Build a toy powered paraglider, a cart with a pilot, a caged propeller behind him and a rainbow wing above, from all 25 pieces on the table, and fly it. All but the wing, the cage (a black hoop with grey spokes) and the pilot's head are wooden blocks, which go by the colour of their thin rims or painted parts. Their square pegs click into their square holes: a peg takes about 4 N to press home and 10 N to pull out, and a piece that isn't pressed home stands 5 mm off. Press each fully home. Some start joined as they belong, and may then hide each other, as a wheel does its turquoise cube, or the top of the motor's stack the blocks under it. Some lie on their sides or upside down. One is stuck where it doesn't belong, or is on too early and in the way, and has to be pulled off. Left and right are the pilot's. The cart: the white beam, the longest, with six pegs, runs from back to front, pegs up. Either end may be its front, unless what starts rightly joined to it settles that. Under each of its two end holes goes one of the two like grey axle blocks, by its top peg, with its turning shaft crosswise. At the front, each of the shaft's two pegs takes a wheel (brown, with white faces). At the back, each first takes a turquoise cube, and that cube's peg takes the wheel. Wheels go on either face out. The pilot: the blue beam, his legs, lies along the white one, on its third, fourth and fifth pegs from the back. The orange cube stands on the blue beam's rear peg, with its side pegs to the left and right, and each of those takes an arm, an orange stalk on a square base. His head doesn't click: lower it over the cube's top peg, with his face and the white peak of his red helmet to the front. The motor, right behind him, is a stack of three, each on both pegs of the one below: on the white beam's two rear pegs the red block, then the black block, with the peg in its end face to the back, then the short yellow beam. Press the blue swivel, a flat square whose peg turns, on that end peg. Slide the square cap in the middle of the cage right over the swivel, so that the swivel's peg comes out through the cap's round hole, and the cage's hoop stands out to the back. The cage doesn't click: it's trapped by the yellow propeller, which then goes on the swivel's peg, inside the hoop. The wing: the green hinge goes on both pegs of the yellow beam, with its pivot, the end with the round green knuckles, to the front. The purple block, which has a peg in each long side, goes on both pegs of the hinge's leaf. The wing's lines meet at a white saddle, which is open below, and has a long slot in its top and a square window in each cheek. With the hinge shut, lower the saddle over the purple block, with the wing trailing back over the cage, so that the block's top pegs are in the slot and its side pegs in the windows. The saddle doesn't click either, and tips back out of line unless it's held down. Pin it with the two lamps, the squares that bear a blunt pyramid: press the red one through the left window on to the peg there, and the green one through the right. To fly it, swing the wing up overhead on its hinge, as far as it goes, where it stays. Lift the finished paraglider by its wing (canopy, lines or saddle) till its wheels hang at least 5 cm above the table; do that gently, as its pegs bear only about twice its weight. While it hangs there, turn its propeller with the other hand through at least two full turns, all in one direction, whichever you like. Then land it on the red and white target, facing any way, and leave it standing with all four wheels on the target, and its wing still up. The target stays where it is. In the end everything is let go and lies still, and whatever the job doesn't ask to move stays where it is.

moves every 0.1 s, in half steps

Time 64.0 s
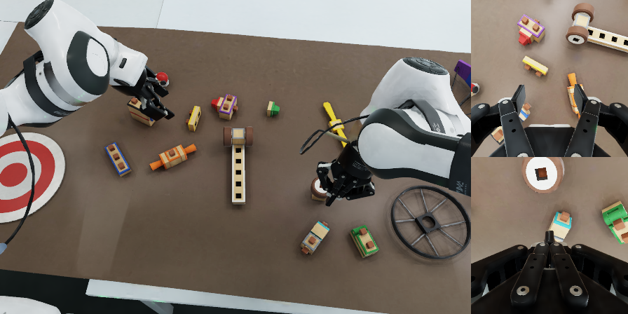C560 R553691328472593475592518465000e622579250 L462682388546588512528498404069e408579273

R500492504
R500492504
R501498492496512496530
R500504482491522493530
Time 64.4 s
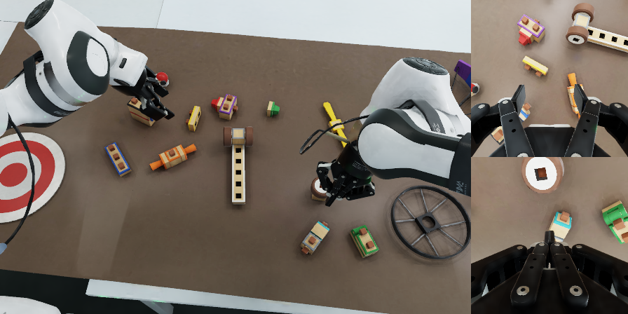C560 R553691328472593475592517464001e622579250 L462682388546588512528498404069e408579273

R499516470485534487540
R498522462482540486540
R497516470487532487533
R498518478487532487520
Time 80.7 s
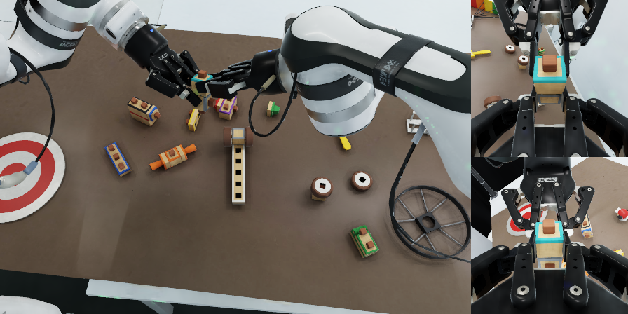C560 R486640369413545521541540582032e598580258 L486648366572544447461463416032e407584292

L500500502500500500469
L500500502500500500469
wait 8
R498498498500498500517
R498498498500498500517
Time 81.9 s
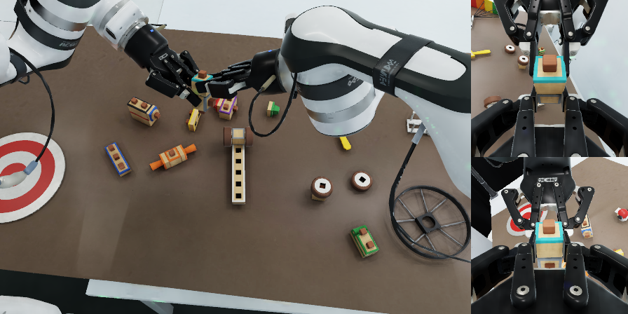C560 R486640369413545521541540582035e598580258 L486648366572544447461463416032e407584292

R498498498500498500517
R500500500500498500511
R505500506
R505500508
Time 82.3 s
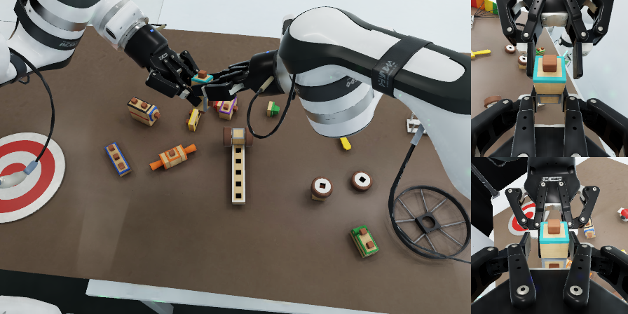C560 R485640368413545520540540583049e598580258 L486648366572544447461463416032e407584292

R507500507
R507500507
R505500506
R502502504
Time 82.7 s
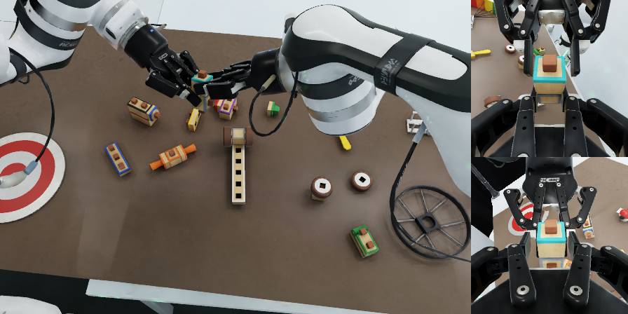C560 R486640369413545520540540582049e598580258 L486648366572544447461463416032e407584292

hold
R522490496 L492506503
R545478489 L482510504
R573474483498502496500 L482510504
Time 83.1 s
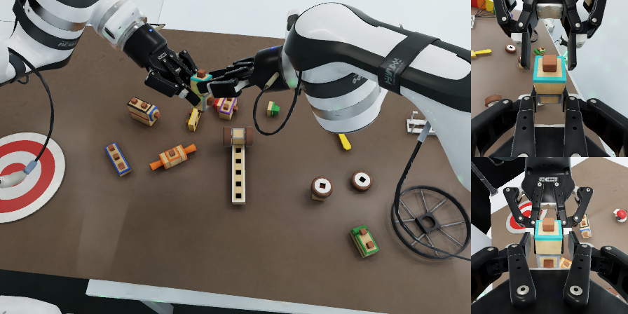C560 R489639370414547520540537584049e600579258 L485648366573544447461463416032e407584292

R592476473493504495500 L486510501
R593482467491504495500 L492508497
R593500461491504491507 L495508494
R591518461488506485507 L495506494
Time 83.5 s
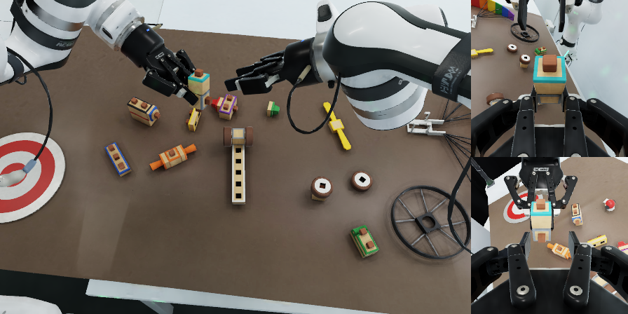C560 R503637368417552519542536583052e613579256 L484648367573544448462463415032e407584292

R589532463488506481507 L495506494
R563528470490506485500 L495504494
R561534472490506483509 L495502494
R565540471488506481509 L496502496
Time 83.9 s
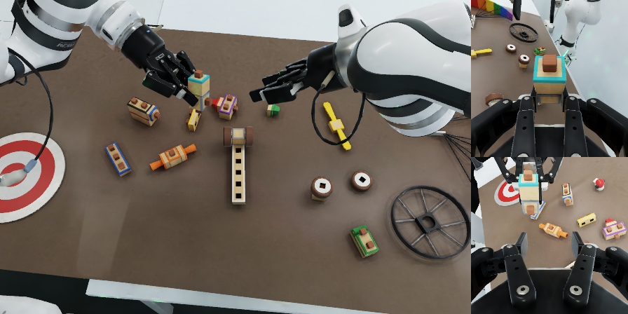C560 R514641365423561519546533582060e620579252 L484649367573543447461463416032e407584292

R575548470486506477508 L496502496
R560538474488506483500 L498502498
R562538474488506483509
R564542473490506481509
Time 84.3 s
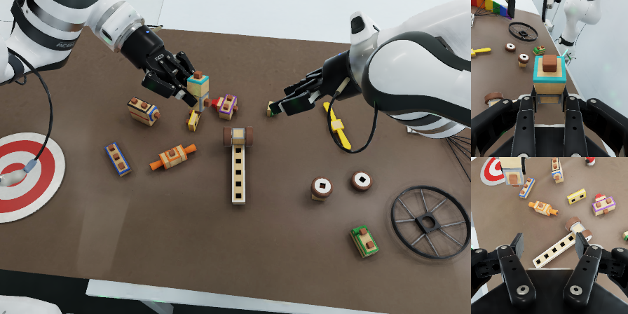C560 R524648363431571516551531580069e623579250 L484649366572543447461463416032e407584292

R572550473488506477509
R556540476490508485500
R558542476490508483507
R562546476490508481507
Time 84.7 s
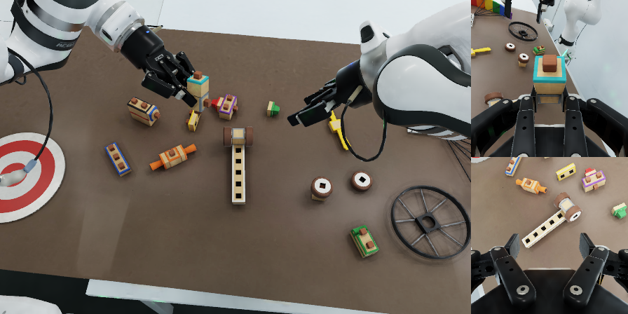C560 R534655361440578514555527579077e624579247 L484649366572544447461462416032e407584292

R570554475490508477506
R554540478490508483500
R554544478490508483500
R556548478490508481500
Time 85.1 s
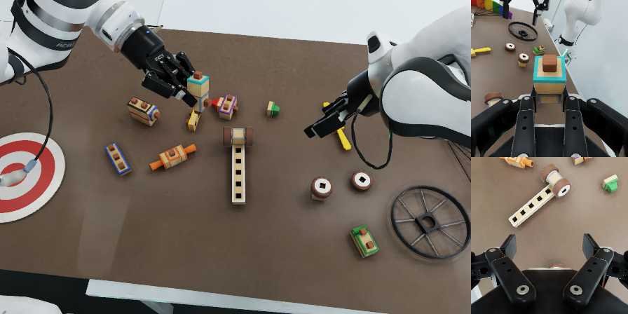C560 R544662359449585512558524578081e624579246 L484649366572544446461462416032e407584292

R566556477492508477500
R550544481492508483500
R551548483492508483500
R553552483492508481500
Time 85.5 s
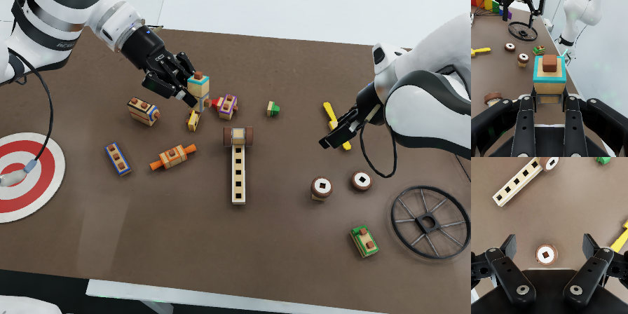C560 R553669357459591509561520577081e624579244 L484649366572544446460462416032e407584292

R562562482491510475500e479496492
R549552487494510481500e479496494
R549556489494510479500
R552566493494510477500
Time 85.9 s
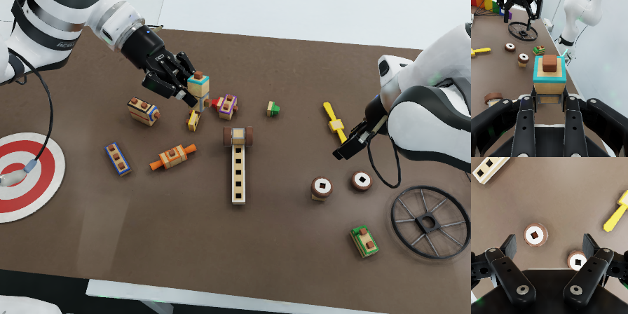C560 R562676354468595507563516576081e623578243 L484649366572544446460463416032e407584292

R560576494491510473500
R544566498494508477500
R544570500494508477500
R546574501493510475500
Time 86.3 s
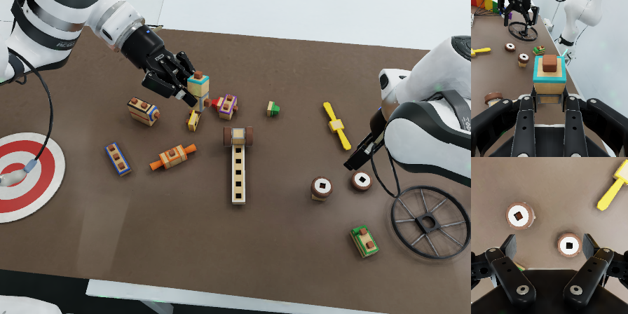C560 R569684352478597505565511575081e622578244 L484649366572544446460463416032e407584292

R554584499493510471500
R542570502494510477500
R533570505496508478500
R527566507496508482500
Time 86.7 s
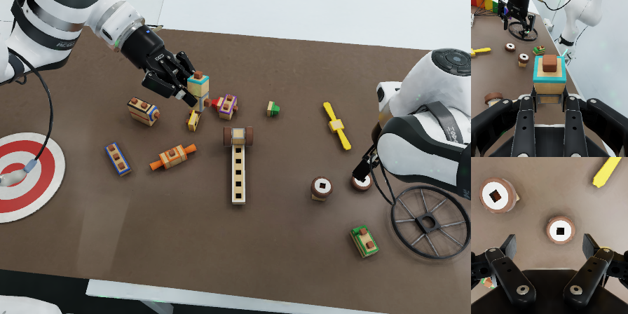C560 R577693351490599501567506574081e618578247 L484649366572544447460463416032e407584292

R523564508498508482500
R519562510500508484500
R515554513501508488500
R509542513503508492500
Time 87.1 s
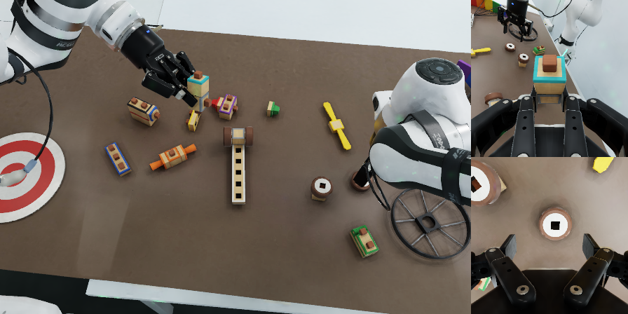C560 R581700350497600498568503574081e614578250 L484649366572544447460463416032e407584292

R505536514503508494500
R501534512504508496500
R499534512504506498500
R497536512504506498500
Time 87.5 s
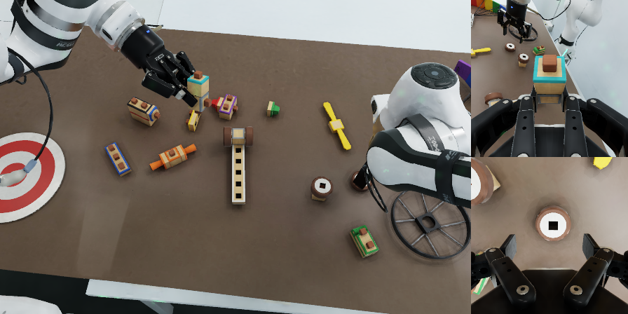C560 R581703350499600498568502573081e613578252 L484649366572544447460463416032e407584292

R497536512504506498500
R497536512504506498500
R497532512504506498500
R497526512504506498500
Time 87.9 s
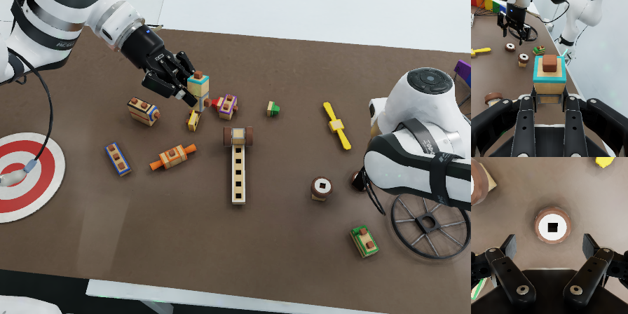C560 R582705350499600498568502573081e612578253 L484649366572544447460463416032e407584292

R497520512504506500500
R495516513504506500500
R495516513504506500500
R495516513504506500500
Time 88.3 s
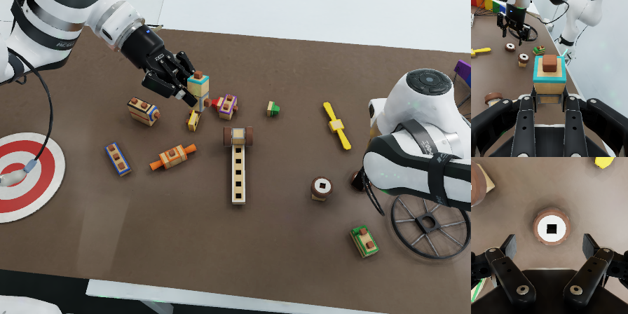C560 R582706351500600499568501573081e611578254 L484649366572544447460463416032e407584292

R497516508502506500500
R497512506
R496506504
R496500502
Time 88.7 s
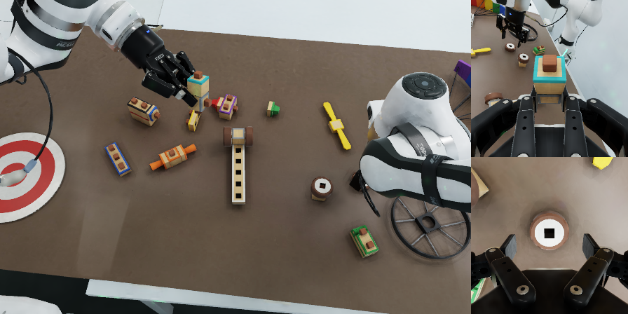C560 R582709351501600500569500572081e610578255 L484649366572544447460463416032e407584292

R496496502
R496494502
R496494502
R496494500
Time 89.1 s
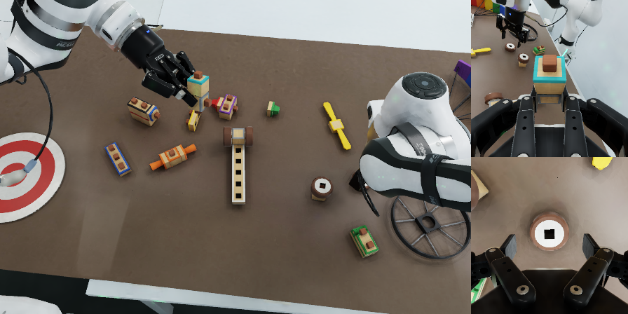C560 R581708352500600500570500571081e609578256 L484649366572544447461463416032e407584292

R498496500
hold
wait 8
R500508498
R500516498
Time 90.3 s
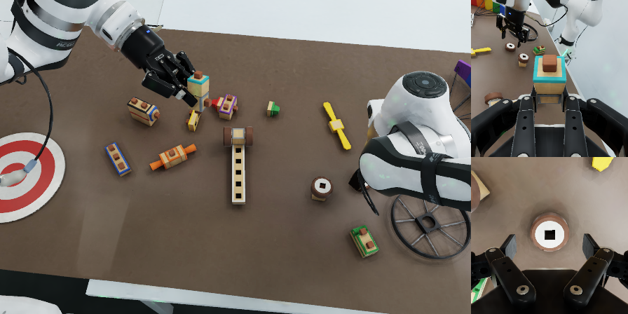C560 R581708352500600500570500571081e609578256 L484649366572544447461463416032e407584292

R500526498
R502532500
R502538500
R502538504
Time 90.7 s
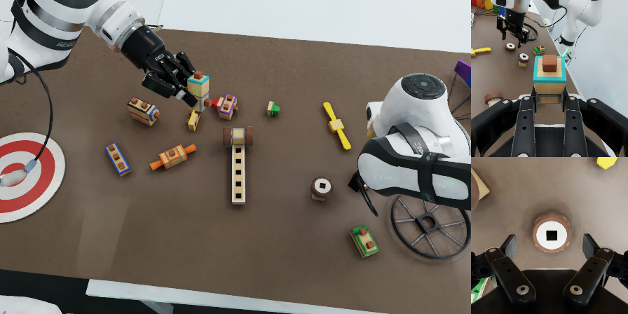C560 R581710351499600498570502572081e608579257 L484649366572544447461463416032e407584292

R500532504
R500532504
R500530504
R500528504
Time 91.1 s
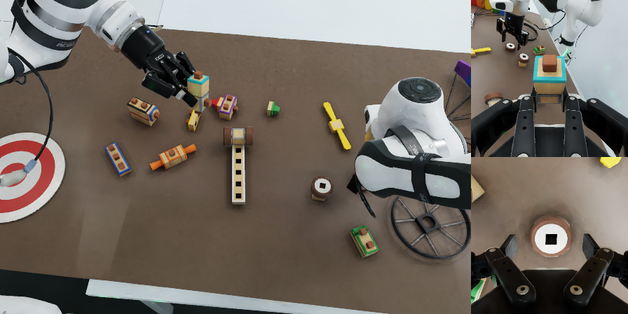C560 R581713351500600498570502571081e607579258 L484649366572544447461463416032e407584292

R500524504
R500518504
R500514504
R498512504
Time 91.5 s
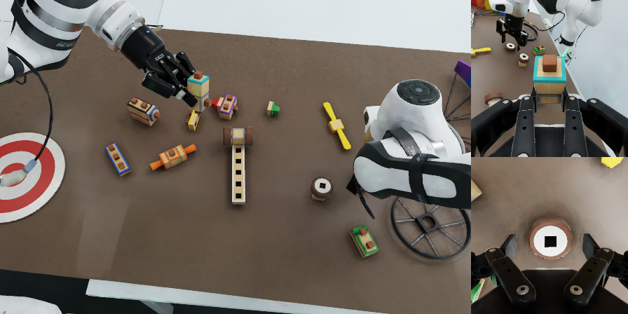C560 R581714351500600498570501572081e606579259 L484649366572544447461463416032e407584292

R500510502
R500508500
R500506500
hold
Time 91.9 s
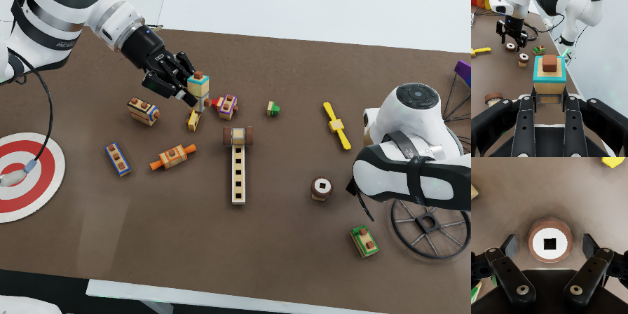C560 R581716351500600500570500572081e606579260 L484649366572544447461463416032e407584292

R498500500500502500460
R498498500500502500460
R498498500500502500460
R498498500500502500460
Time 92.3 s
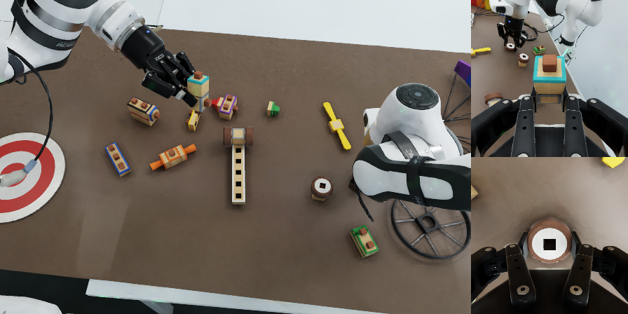C560 R581716351500600500570500572052e606579260 L484649366572544447461463416032e407584292

R498498500500502500460
R498498500500502500460
R498498500500502500460
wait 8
R498472500
R496448500
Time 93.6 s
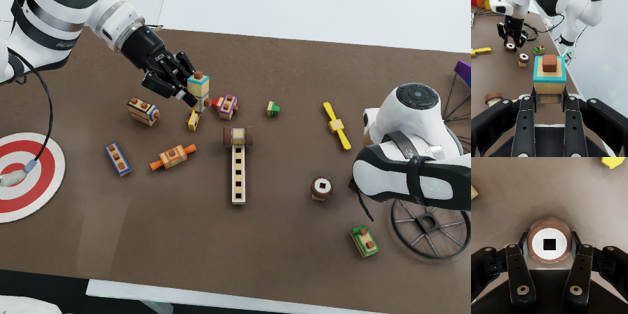C560 R581715352500600500570500572052e606579260 L484649366572544447461463416032e407584292

R484422502494516505490
R476400498491528507490
R462390498485538512490
R451390497483544514490
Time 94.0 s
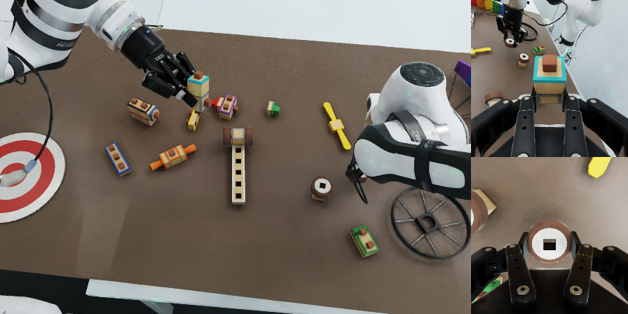C560 R577705353496600496578506562052e608579257 L484649366572544447461463416032e407584292

R445396497481546514490
R442404500479546512490
R440408500479546510490
R438412500477548508490
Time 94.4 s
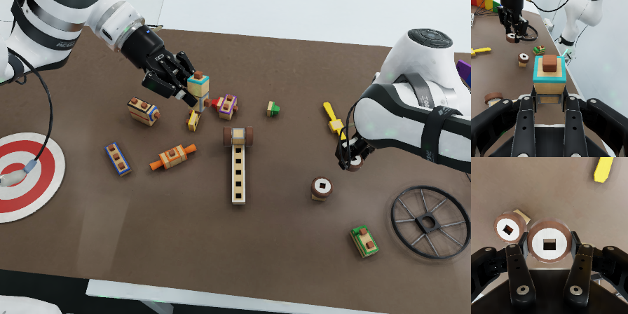C560 R568692354486598489590518541052e608579256 L484649366572544447461463416032e407584292

R436416502475548507490
R436420504474548505490
R435426509472546503490
R433432513472546501490
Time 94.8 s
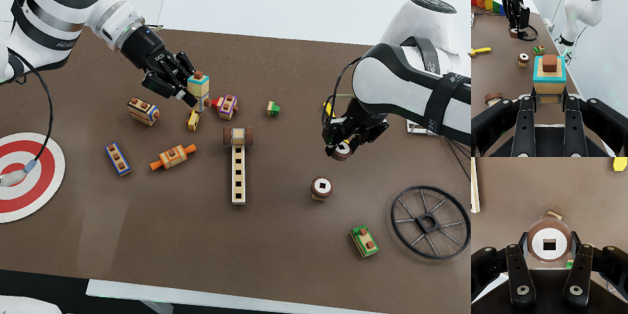C560 R558680354476595481595527516052e607579257 L484649366572544447461463416032e407584292

R431436515470544499490
R431438515468544499490
R429440515468544497490
R429440515468544497490
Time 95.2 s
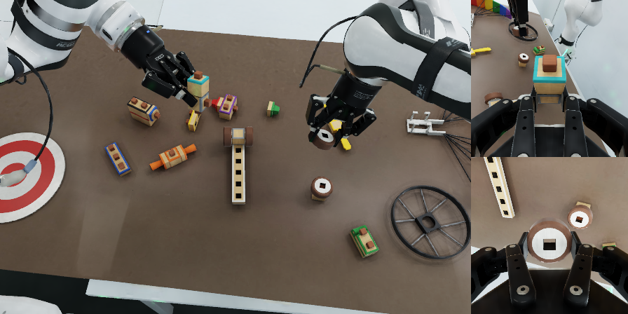C560 R547670355468591474595530490052e602580261 L484649366572544447461463416032e407584292

R427442513465542495490 L504516483496506504490
R427442511465542495490 L509532469493512509490
R429446511465540493490 L515552450487520515490
R433450511465536493490 L520564440484526520490
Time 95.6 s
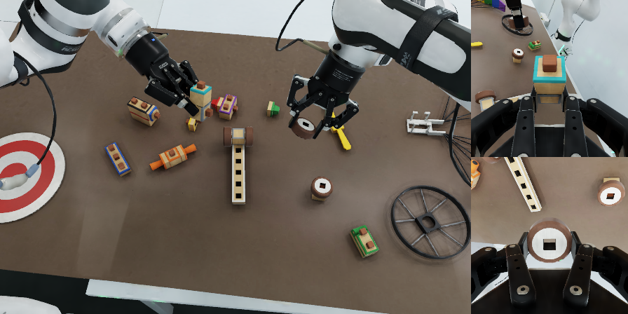C560 R536662356462587468591528468052e598582266 L485652363569545444459460418032e408584292

R449462509471528493490 L519556450484524518490
R449466509473528493490 L521558450482526518490
R446466507471528493490 L521562450478528520490
R454470505473526493490 L518554458480526518490
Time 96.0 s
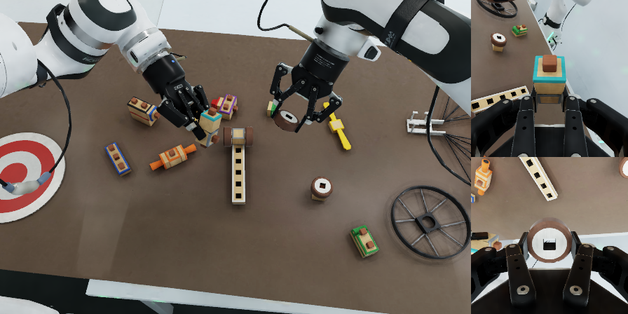C560 R526656356456582462584522450052e593585271 L488662352556548432454449427032e411586295

R450470503471526493490 L526554457480528518490
R446474501471526493490 L528552459482528520490
R450478499473522493490 L529544465482526518490
R453488495475520492490 L532530477483524516490
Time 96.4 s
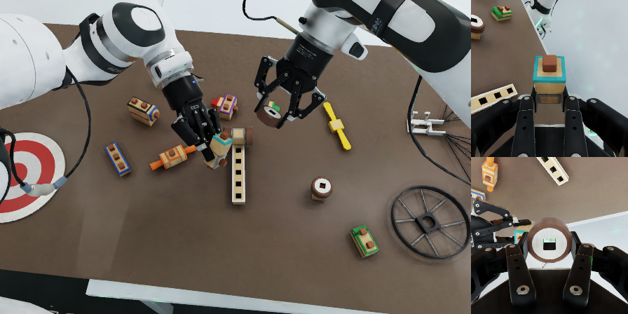C560 R517652356452577458577514438052e590587274 L492670344543548423452440436032e414588300

R457496492477516492490 L531514491485522514490
R463500492479514492490 L528506501487518511490
R469500491481512494490 L525502506489516509490
R479500492485510493490 L517500508491512507490
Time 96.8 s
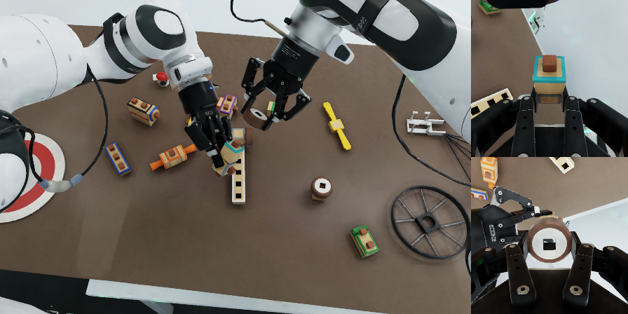C560 R511653355450574456573508432052e587588276 L497671341535547419451436441032e417591303

R487502491489506495490 L511496513492510505490
R491506491491504495490 L508490517492508503490
R493508489493502495490 L508486519494506503490
R493512489494502497490 L508486521494506503490
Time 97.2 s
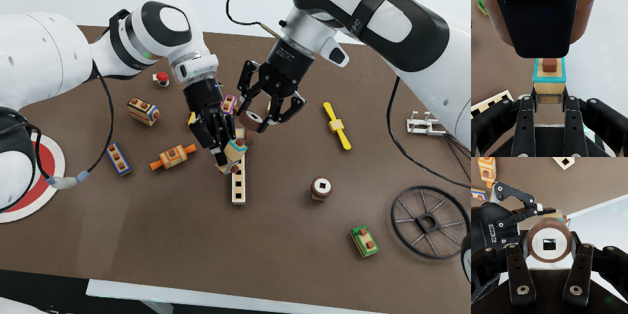C560 R509653354450574455572506431052e586589276 L498670342534547418451435442032e418592305

R491514489496502496490 L510488519494506503490
R493514489496502496490 L510490517494506501490
R495512490496504496490 L506494516494506501490
R499508494496504496490 L503498514494506501490
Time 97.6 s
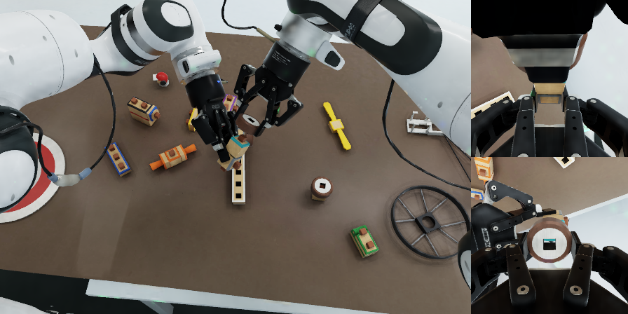C560 R508655353451574454572505431052e586589276 L499669343534547418451435442032e418593305

R502506496496504496490 L501498512494506501490
R502504498 L501500510494506501490
R502504498 L501500510494506501490
R502504498 L501500510494506501490
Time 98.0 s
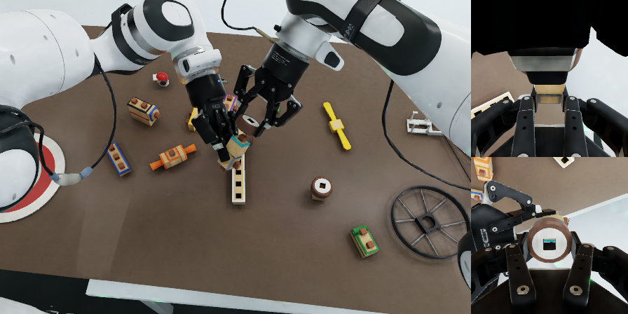C560 R507655353451574454572504431052e586589276 L499668343533547418451434443032e419593306

R502504498 L501500512494504501490
R504502498 L501500512
R504502500 L501498508
R506500501 L498496504
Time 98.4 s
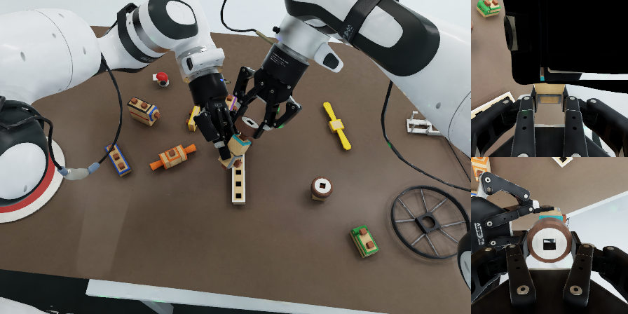C560 R507655352451573453571503430052e586589276 L500669345531545416450433446032e419596309

R504500502 L498494500
R504500502 L496494498
L496496498
L496498496
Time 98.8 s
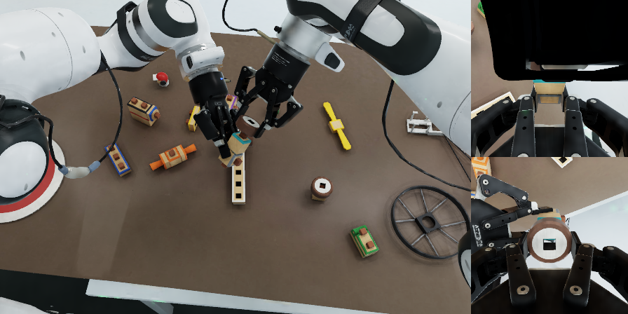C560 R508655353451573453571503430052e586589276 L500669345531544416450433446032e419596310

L498498496
L497498494
L497498494
L497498494
L497500494
L497500494
L498500496
hold
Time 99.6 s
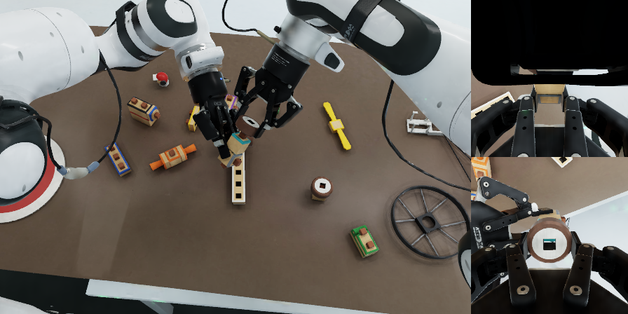C560 R508655353451573453571503430052e586589276 L499668345531545416450433446032e419595309

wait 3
L502504502
L502502502
L504502504
L509500505502498498490
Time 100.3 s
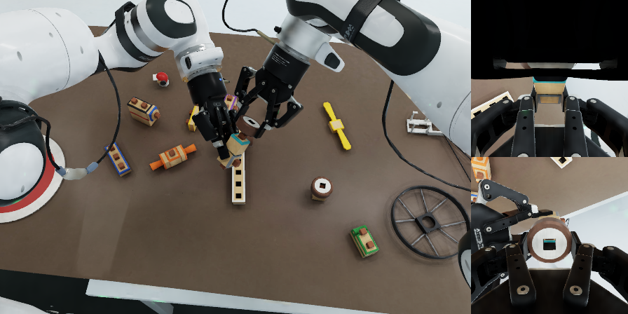C560 R508656353451574453571503430052e586589276 L499668344531545416450432446032e419595309

L509498505
L509498505
L506496503
L506496503
L506496503
L508496503
L508494503
L508494503
L508494503
L508494503
L508494503
L508494503
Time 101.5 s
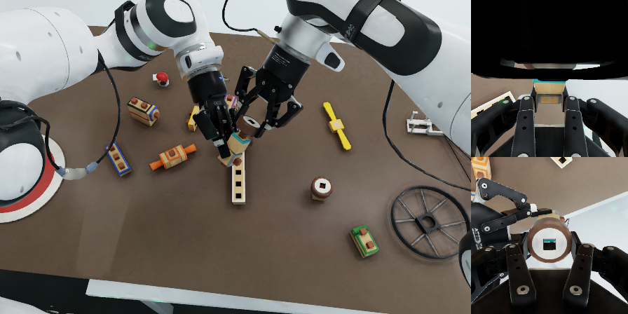C560 R508655353451574453571503430052e586589276 L500668345532546417450433444032e419595309

L508494503
L508494503
L508496501
L506498501
